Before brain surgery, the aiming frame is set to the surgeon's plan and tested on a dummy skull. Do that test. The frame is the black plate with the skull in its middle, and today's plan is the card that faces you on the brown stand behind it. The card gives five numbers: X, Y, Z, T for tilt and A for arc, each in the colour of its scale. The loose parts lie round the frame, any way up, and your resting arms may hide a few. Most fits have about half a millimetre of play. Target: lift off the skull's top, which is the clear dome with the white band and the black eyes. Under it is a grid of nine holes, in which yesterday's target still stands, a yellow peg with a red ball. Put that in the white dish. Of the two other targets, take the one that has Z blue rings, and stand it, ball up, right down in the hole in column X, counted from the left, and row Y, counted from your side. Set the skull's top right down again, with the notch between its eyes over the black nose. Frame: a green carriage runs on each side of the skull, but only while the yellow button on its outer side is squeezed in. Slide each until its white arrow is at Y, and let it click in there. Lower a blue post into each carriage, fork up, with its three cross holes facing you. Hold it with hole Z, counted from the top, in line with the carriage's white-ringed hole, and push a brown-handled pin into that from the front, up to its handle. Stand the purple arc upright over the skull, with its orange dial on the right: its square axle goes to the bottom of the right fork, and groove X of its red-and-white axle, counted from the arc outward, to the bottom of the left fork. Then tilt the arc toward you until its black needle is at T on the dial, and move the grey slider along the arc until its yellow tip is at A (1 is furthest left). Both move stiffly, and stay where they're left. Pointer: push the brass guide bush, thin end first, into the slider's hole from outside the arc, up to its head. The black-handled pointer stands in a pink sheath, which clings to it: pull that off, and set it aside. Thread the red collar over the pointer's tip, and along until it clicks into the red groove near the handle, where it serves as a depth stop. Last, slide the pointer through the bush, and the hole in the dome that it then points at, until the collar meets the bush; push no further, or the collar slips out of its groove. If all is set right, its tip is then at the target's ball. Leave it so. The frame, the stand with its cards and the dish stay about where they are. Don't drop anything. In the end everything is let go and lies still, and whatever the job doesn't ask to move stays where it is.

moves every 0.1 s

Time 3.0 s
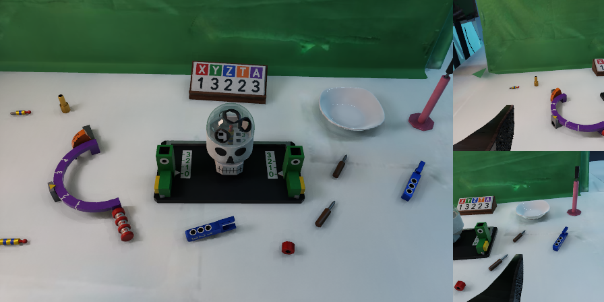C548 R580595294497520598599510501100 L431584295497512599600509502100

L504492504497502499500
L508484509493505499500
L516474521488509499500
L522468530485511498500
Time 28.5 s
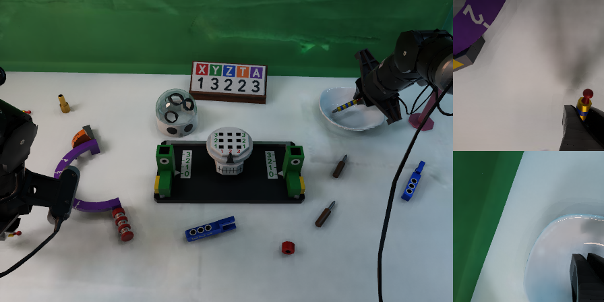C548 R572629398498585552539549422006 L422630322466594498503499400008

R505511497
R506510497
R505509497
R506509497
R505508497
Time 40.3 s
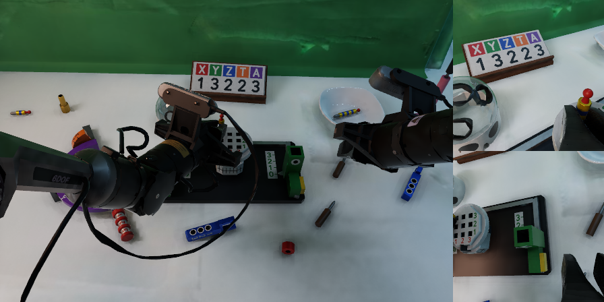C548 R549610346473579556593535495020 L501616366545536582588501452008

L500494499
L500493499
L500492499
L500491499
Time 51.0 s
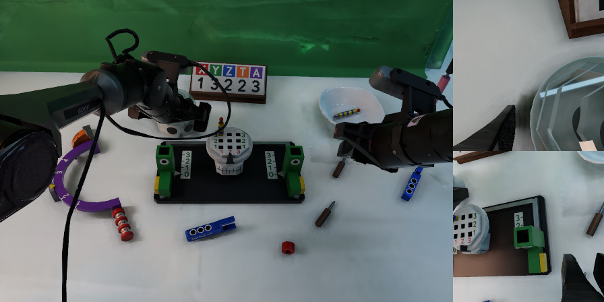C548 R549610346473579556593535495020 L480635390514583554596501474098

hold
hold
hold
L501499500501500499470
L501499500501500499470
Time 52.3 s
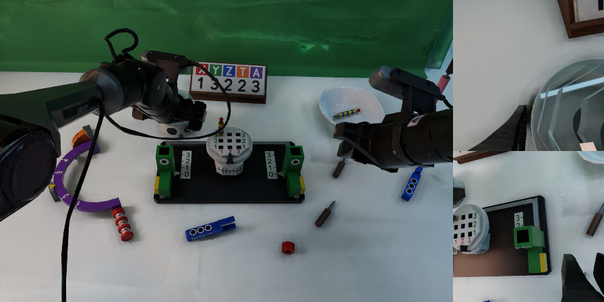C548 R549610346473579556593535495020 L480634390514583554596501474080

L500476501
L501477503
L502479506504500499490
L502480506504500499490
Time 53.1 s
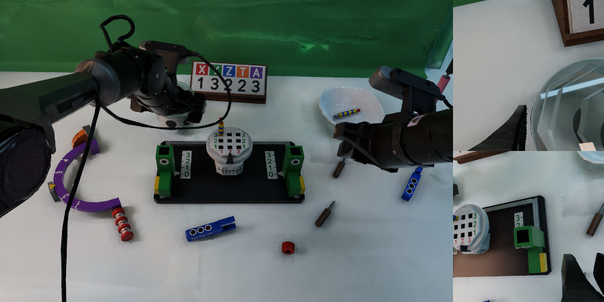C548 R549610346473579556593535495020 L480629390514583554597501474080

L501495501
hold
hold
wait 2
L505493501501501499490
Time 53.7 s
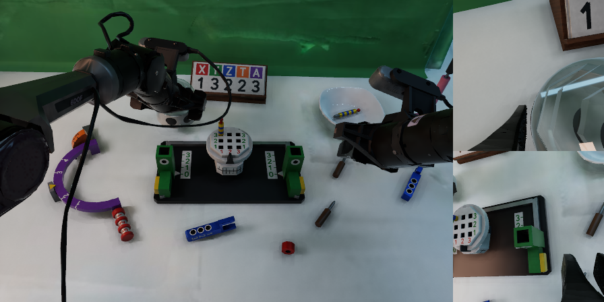C548 R549610346473579556593535495020 L480628390514582555597500474080

L509484502503501499490
L517468502506503498490
L525453501508504497490
L534445493509507496490
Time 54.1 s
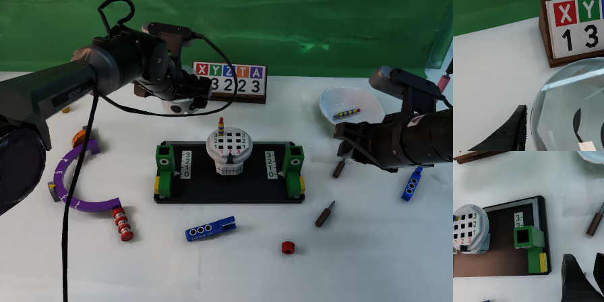C548 R549610346473579556593535495020 L483621391517580558596500473080

L539442486509508496490
L537457476505509498490
L534474469500509500490
L531488465497508501490
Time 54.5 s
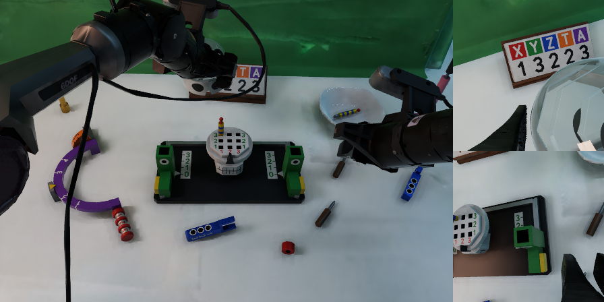C548 R549610346473579556593535495020 L494603386524574563593500464080

L526501461494508502490
L523508459493508503490
L520511459493508504490
L517514459492508504490
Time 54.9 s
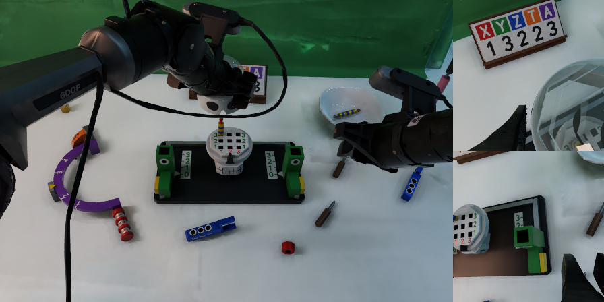C548 R549610346473579556593535495020 L502603374527578556590500457080

L515514462493507504490
L510512471494505503490
L507515483497503502490
L503518492
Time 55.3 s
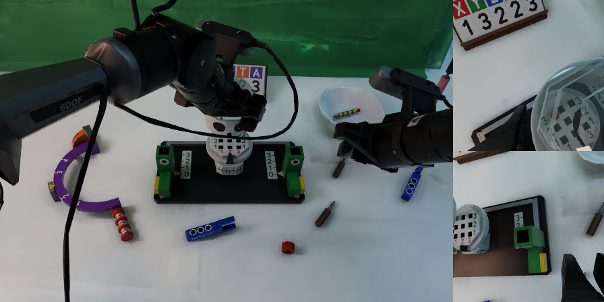C548 R549610346473579556593535495020 L505607364527583549587501451080

L502520496
L503515498
L503514499
L503515499
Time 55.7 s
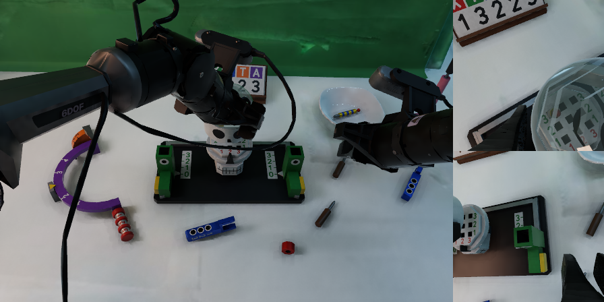C548 R549610346473579556593535495020 L505610364528582550587500451080

L503517499
L503519499
L502520498
L502520498
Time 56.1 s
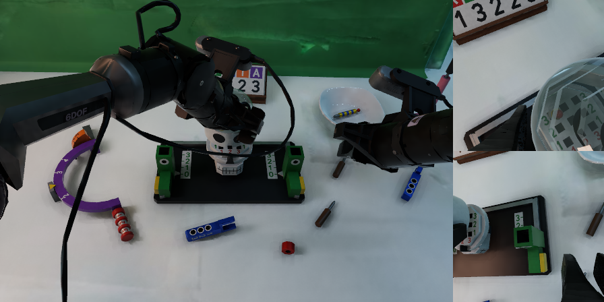C548 R549610346473579556593535495020 L505612364528582550587500451080

L502517498
L502513498
L502511498
L502510498
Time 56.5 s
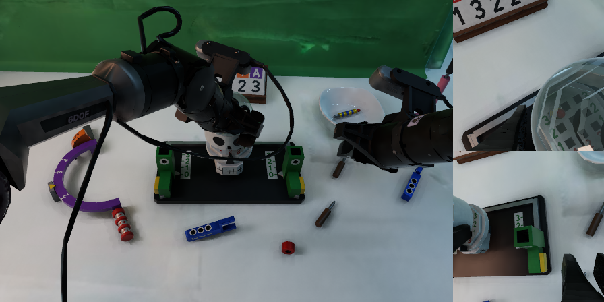C548 R549610346473579556593535495020 L505614364528582550587500451080

L502510498
L502510498
L502509498
L502506499
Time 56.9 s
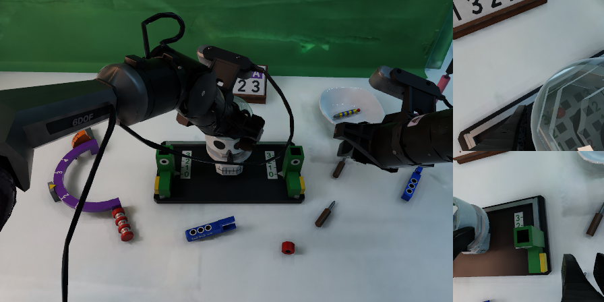C548 R549610346473579556593535495020 L505616363527583549587500451080

L501502500
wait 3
L501501501
L501502501
L501503501
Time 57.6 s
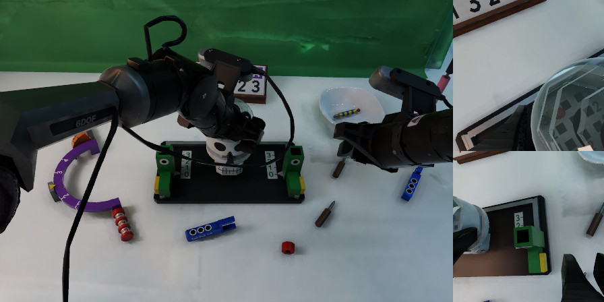C548 R549610346473579556593535495020 L506617363527583549587501451080

L501503501
L501503500
hold
hold
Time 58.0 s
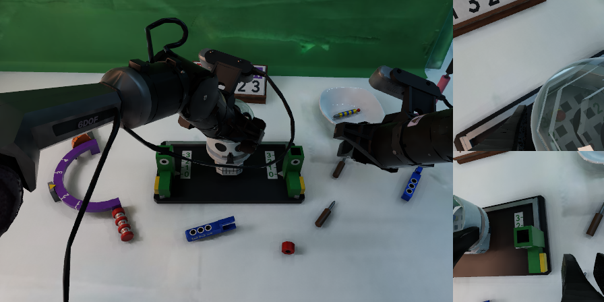C548 R549610346473579556593535495020 L506617364528583549587501451080

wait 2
L499502499
L499503499
L500504499
L500504500
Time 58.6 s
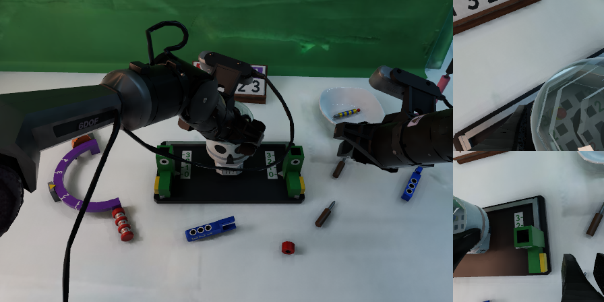C548 R549610346473579556593535495020 L506618363527583549587501451080

L500504500
L500503500
L500503500
L500503500
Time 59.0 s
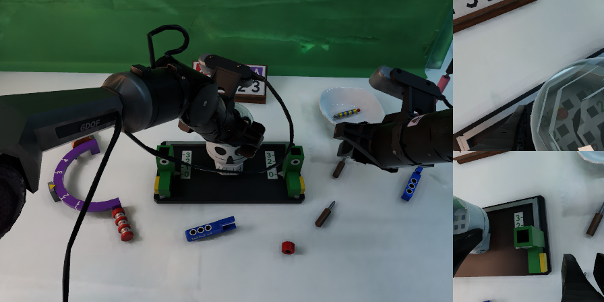C548 R549610346473579556593535495020 L506619363528583549587501451080

L500503500
L500502500
hold
hold
hold
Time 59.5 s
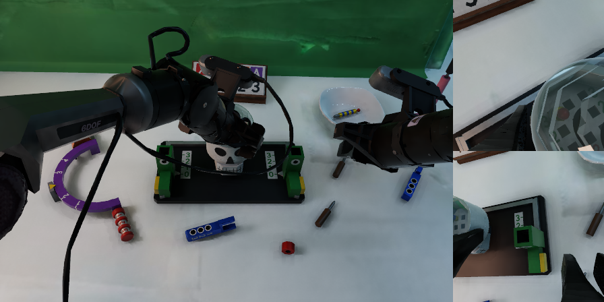C548 R549610346473579556593535495020 L506620363527583549587501451080

L500500500500500500519
L500500500500500500519
L500501500499500500512
L499501499
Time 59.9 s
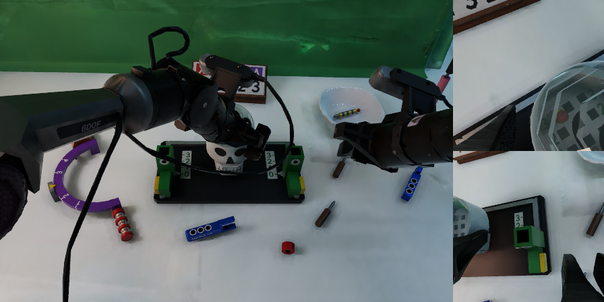C548 R549610346473579556593535495020 L506619364528582550587500451097

L499501499
L498502498
L498502498
L499502499
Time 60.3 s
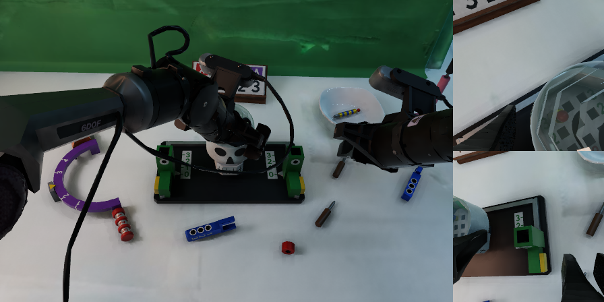C548 R549610346473579556593535495020 L506619364528582550587501451097

L496493494
L493484489
R493508497497498498500 L491477485
R486515494494496495500 L490472483
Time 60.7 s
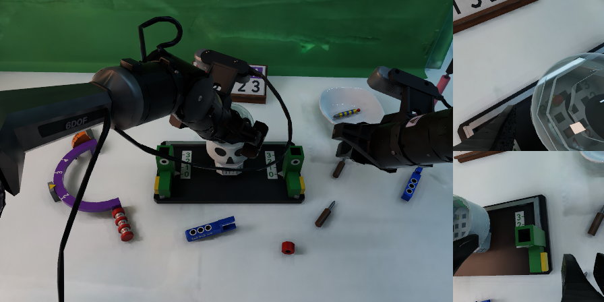C548 R548611345473579555594535496020 L504615361527583549587500451097

R478525490492495490519 L489473485
R474532487490495486519 L488474487501499501500
R483525490492497489509 L491483491
R487520494495499488500 L483480497504496500460
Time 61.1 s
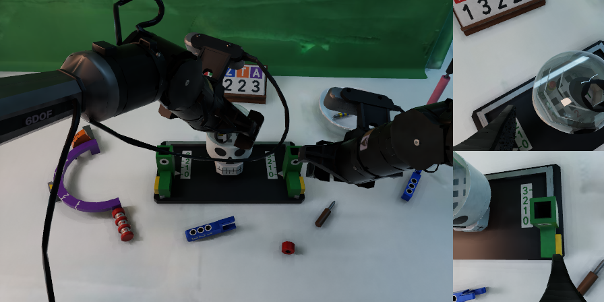C548 R541618342479586547597524500039 L502607358527582550587501451097

R488518497498499488500 L476476501506493500460
R487517498499499487500 L473472504508491500460
R485515500502499487500 L473474493506488497477
R484513503504500487500 L473480479504486495490
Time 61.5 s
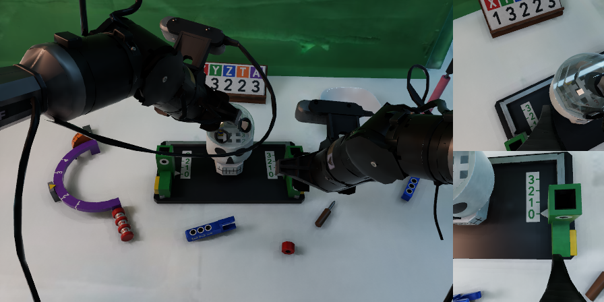C548 R535623341491588547600510502039 L494599356522579557592503460041

R484510504505500488500 L476485474502486494500
R492507503504501492500 L480500474500485494500
R499504502502501495500 L483513474497485495500
R503503501 L485519476496486496500
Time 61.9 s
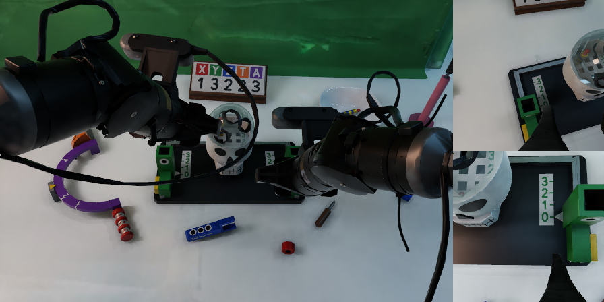C548 R531625342496586551600502503039 L486600347516579559597497477040

R504503501 L487526483495488498500
R503504501 L488532488495489499500
R503503501 L489536491495489500500
R502503500 L492531494495492501500
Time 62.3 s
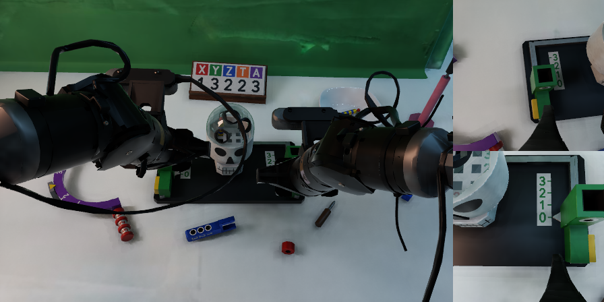C548 R532625342498586550600501502039 L481609342509583555599496491040

R502501500 L494529497496494502500
L495527499496496503500
L495526500496496503500
L495523499497497502500
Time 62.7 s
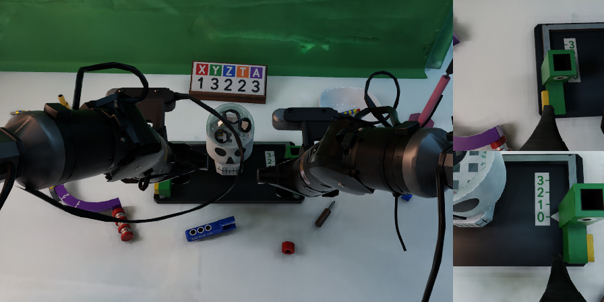C548 R532625342498587550600501502039 L479616342504585552600498497040

L496519499497497502500
L496516499498498502500
L496515500498498502500
L496514500
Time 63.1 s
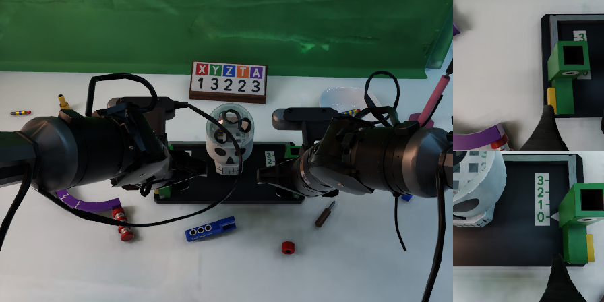C548 R532625342498587550600501502039 L479620342501586551600499499040

L496514500498498502500
L495513500
L496511499
L496508500
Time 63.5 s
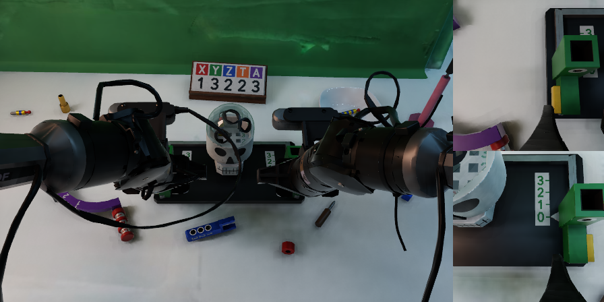C548 R532625342498587550600501502039 L478623342499587550600500501040

L497506499
L497506499
L497506499
L497506499
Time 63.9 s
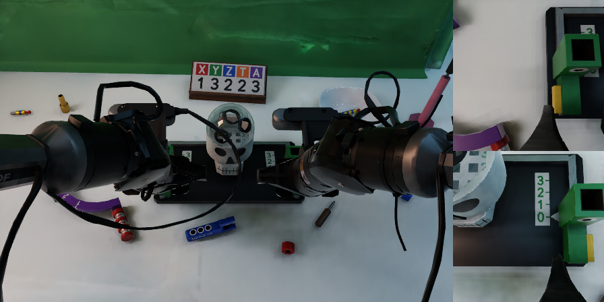C548 R532625342498587550600501502039 L478623342499587549600500501040

L498504499
L499502500
hold
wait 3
R500506504 L500506504
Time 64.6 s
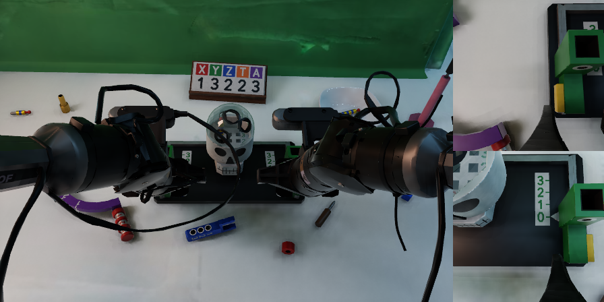C548 R532626342499587550600500502039 L478625342499587549600501501040

R501511507 L500510507
R501513509 L500512508
R501510510 L501509508
R500507509 L502506508
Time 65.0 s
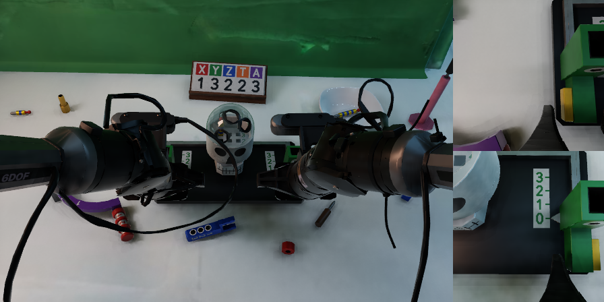C548 R533630343500587549600499502039 L477629343498588548600502500040

R500506508 L502505508
R499506508 L502504508
R499506508 L502504508
R499506508 L502503508
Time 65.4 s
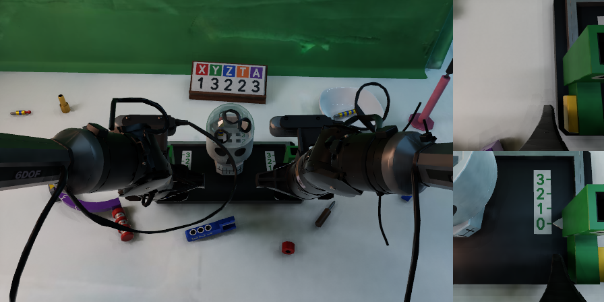C548 R533632345499587549600499502039 L477632345498588548600502500040

R500504506 L502501506
R500501504 L502499505
R500499503 L502497504
R500499503 L502497503
R500499503 L502497503
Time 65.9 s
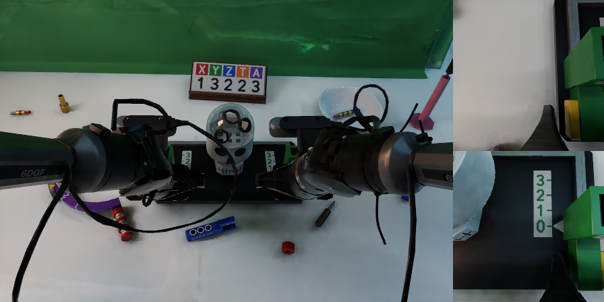C548 R533633346499587549600499502039 L477632346498588548600502500040

R500499503 L502497503
R500499502 L502497502
L501498501
hold
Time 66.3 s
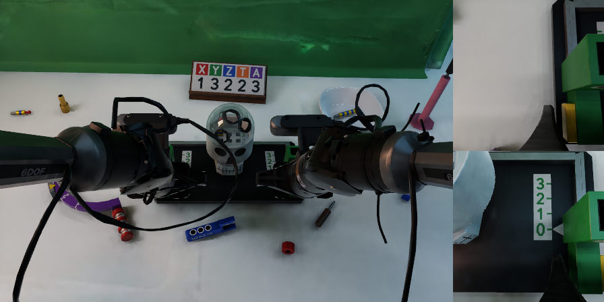C548 R533633347499587550600500502039 L478632346499587549600501500040

R500500500500501500469 L500500500500500500468
R500500500500501500469 L500500500500500500468
R500500500500501500483 L500500500500500500483
R501500499500501500491 L500500500500500500490
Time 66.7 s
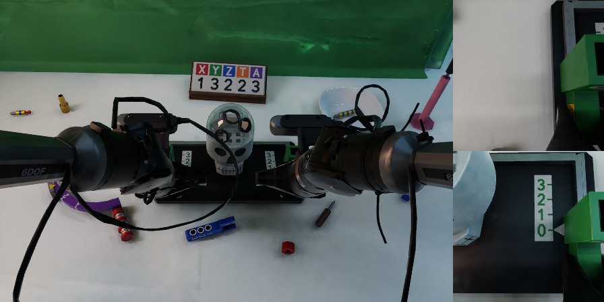C548 R532633347498586550600501502019 L478632346499587549600501500019

R501500499500501500491 L499500500500500500490
R501500499500501500491 L499500500500500500490
R500500504 L499500504
R500500508 L499500508
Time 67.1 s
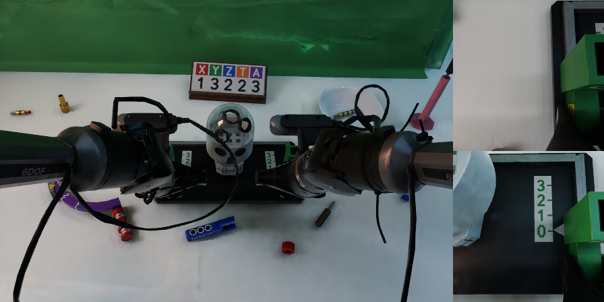C548 R532633347499586550600501502019 L478632347499587549600501500019

R500499512 L499499512
R500499513 L499499514
R500499514 L499499515
R500499514 L499499515
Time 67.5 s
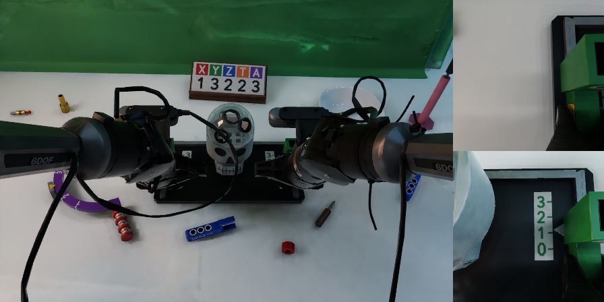C548 R532633351499586551600501501019 L478632351499587549600501500019

R500499513 L499500513
R500499511 L500499511
R500499509 L500500510
R500499508 L500500509
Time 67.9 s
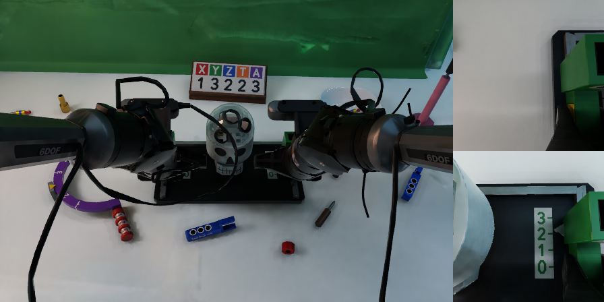C548 R532633355499586551600501501019 L478632355499587549600501500019

R500499508 L500499509
R500499509 L500499509
R500499506 L500500506
R500499503 L500500503
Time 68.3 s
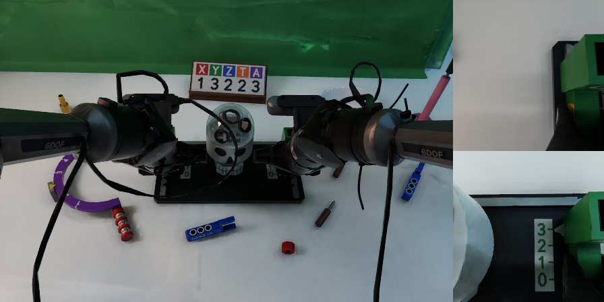C548 R532633358499586551600501501019 L478632357499587549600501500019

hold
hold
hold
R500499500499500500518 L500500501500500500518
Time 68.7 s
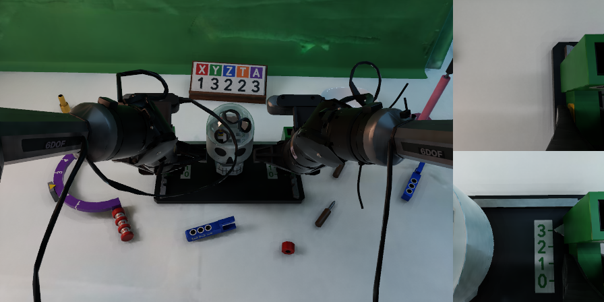C548 R532633358499586551600501501019 L478632358499587549600501500019

R500499500499500500518 L500499500500500500518
R498499500500499500511 L501500500500500500511
R496500500 L503500499
R497500499 L503500499
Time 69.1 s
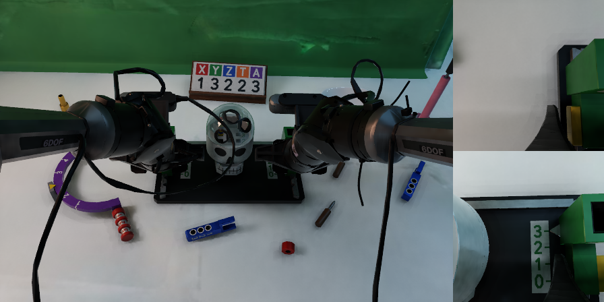C548 R533633358500587550600501500035 L476632358498587549600501501035

R498500500 L502500499
R498501500
hold
R499492494 L501492494
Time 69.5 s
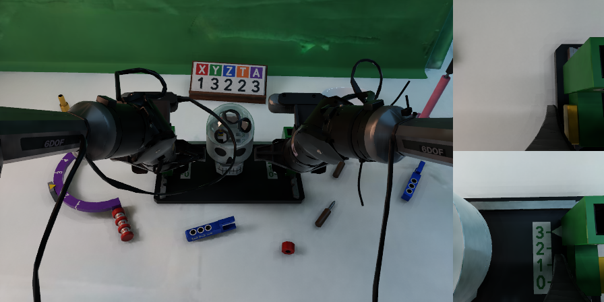C548 R532633358499587550600501501035 L477632358499587549600501501035

R500484488 L502484489
R501476484 L501476485
R504473482499501500500 L498471482
R514474494499505501500 L497480487
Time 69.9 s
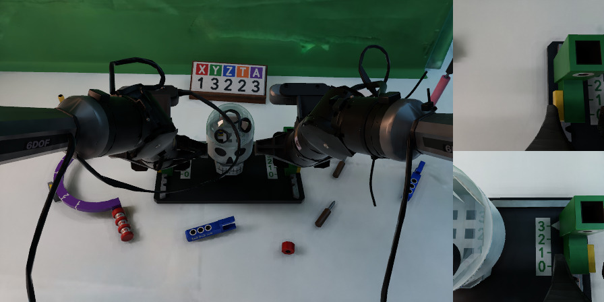C548 R532624355498586552600502502035 L478625354499587549600500501035

R522475506500509502500 L497489492
R526477514500511503500 L497497495
R534478517500513503500 L497498496
R539479516499514503500 L497498496
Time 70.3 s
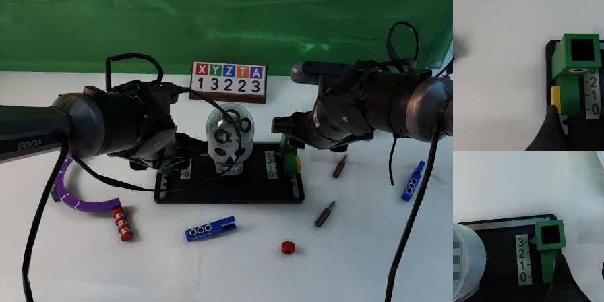C548 R540618359501585552600504491035 L478624353499587549600500501035

R542481514497514503500 L497498497
R532486509497511503500 L497498498
R533493504495511502500 L498499499
R537499500494512502500
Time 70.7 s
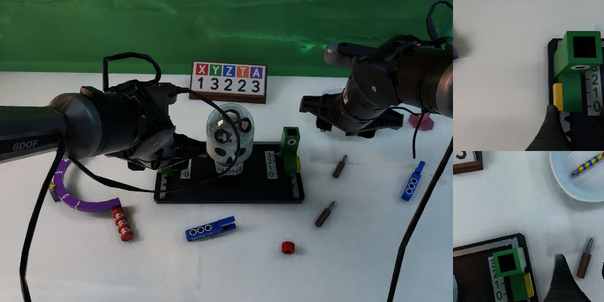C548 R551614362505587549598506479035 L478623353499587549600501501035

R544502499492513502500
R533501499494510502500
R532505495492510502500
R533510491490510502500
